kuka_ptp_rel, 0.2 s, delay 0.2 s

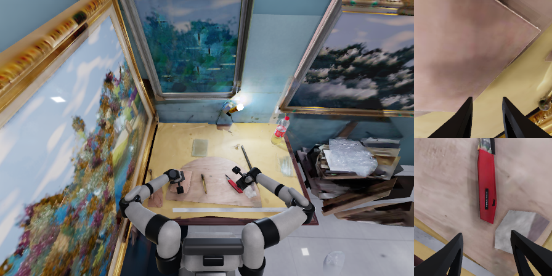R joints -60 59 -73 -103 66 54 -5, 406 -224 127, 15 14 -98, 64 -77 -1, 49. L joints -54 48 -72 -90 -59 -19 -62, 467 236 69, 23 29 -93, -37 91 19, 29. Camera -57 30 1223, 62 -2 -79, -1 -100 2

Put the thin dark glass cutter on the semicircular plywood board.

R: GRIP(50.0)
L: PTP_REL {A1 0.08, A2 0.62, A3 0.59, A4 2.14, A5 -0.90, A6 -1.12, A7 1.31}
L: GRIP(30.3)
